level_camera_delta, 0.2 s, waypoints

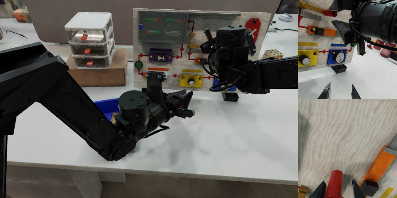R 204 282 545, 8 25 96, 47 84 -26, 29. L 105 333 391, 74 -4 67, 61 -40 -69, 24. Camera 483, 1 67 74, 100 -1 0

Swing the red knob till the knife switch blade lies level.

R500498498500500500501 L500500500500500500501
